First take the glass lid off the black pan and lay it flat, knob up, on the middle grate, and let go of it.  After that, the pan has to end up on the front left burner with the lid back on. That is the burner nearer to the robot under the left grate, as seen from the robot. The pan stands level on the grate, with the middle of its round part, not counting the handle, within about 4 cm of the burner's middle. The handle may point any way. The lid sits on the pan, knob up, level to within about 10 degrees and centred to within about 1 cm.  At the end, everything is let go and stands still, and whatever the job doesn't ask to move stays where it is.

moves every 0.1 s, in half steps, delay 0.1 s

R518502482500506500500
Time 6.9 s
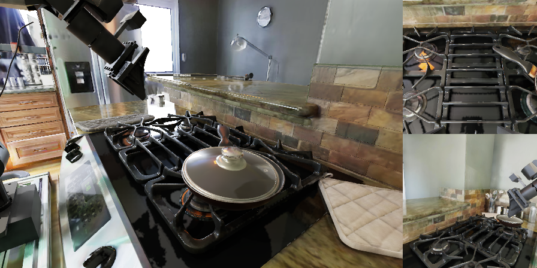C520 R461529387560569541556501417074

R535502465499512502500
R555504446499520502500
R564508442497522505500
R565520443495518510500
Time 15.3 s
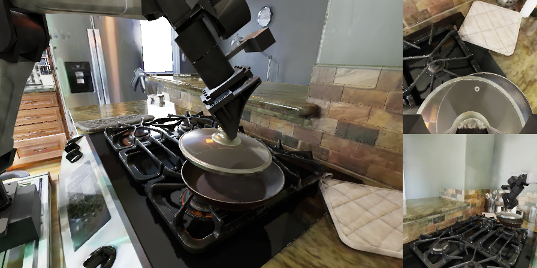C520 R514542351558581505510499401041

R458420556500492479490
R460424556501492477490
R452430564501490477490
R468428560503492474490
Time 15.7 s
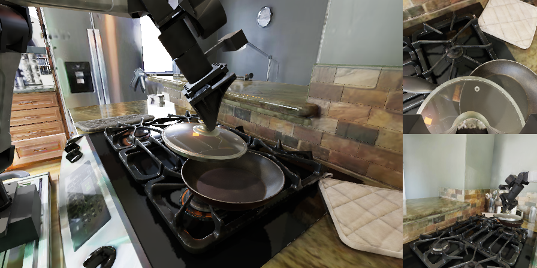C520 R504542359555583507517497402041

R474422568506492471490
R477420569507492469490
R467422572507492469490
R476424561508494471490
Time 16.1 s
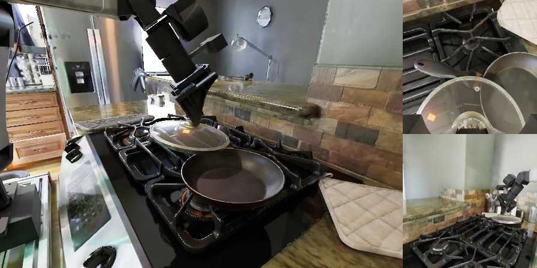C520 R497542369556582511526495403041

R475424564509494472490
R476426566510496472490
R467430572509494472490
R474430562511496474490
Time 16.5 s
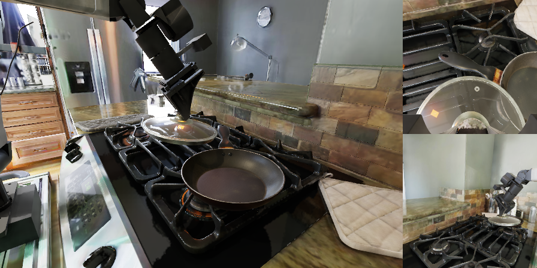C520 R490541378556582514532494406041

R473436564511494474490
R473442564513494473490
R464448569511494474490
R476442559514496475490
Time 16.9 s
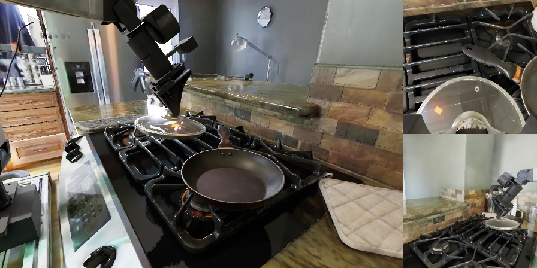C520 R482543387555582517539492408041

R488464545515500475490
R502486527515504475490
R505498517515508475490
R511500517514508477490
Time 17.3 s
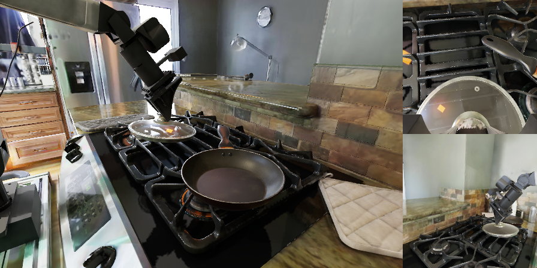C520 R477551390554582518542492410041

R519488523517506474490
R525472528521504471490
R525466528521504471490
R519472522516504477490
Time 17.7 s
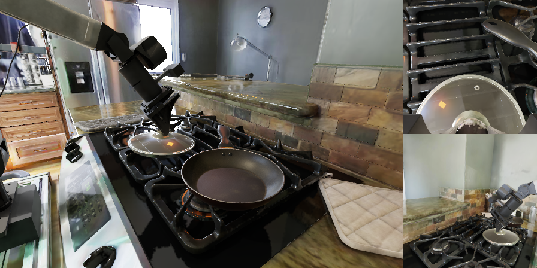C520 R476557390556581519541492409041

R514474519513502480490
R511478516509502483490
R506476513506502486490
R503480512505502488490
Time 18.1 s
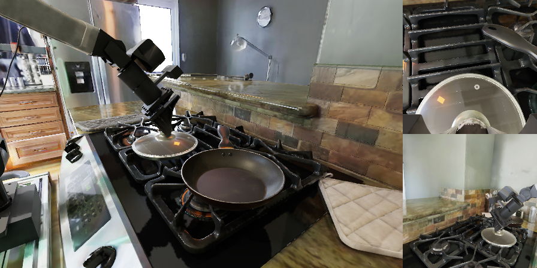C520 R478558391561577521540494408041

R503486510505502490490
R503492510503502491490
R500498508504502493490
R500498508502502493490
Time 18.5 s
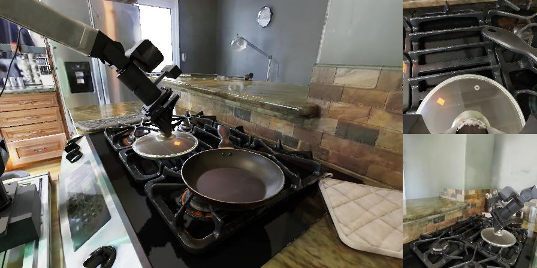C520 R478558392562575522540494408041

R500498508503502495490
R498498509
R498498509
R498498509
R500498508
R500498508
R498498509
R498498509501502498534
R498498509501502498534
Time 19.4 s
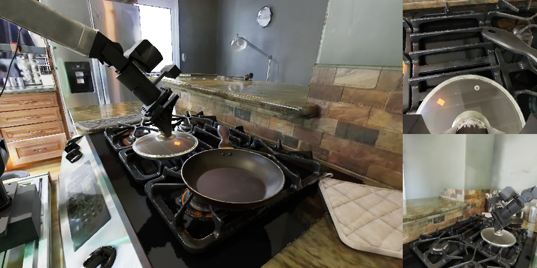C520 R478558392563575522540494408041

R498498509501502498533
R498496509503502497513
R500494508
R500494506
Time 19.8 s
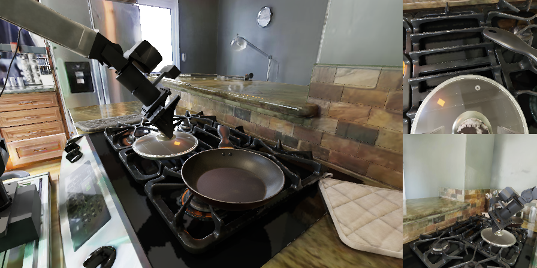C520 R478559392563574522540494408075

R501494504
R501494502
R500470500
R500448500
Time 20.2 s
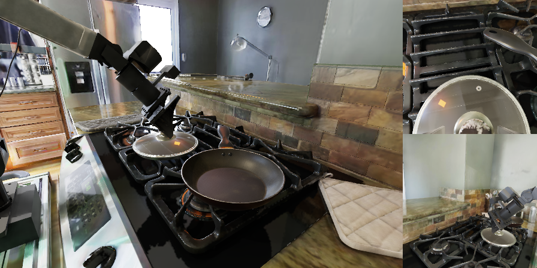C520 R478558393564574522539494408074

R507414490495498497500
R517384480491498497500
R530404454480494495500
R537444427468492497500
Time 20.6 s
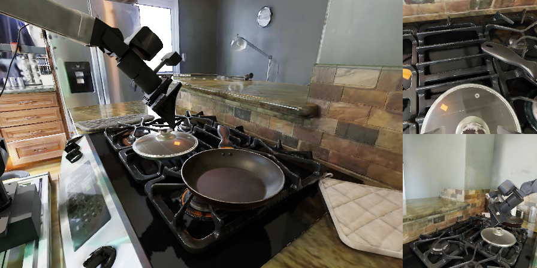C520 R482544394567571523539493408074

R536490404459492502500
R538514397453492503464
R545516405453488503464
R548512415456486500477
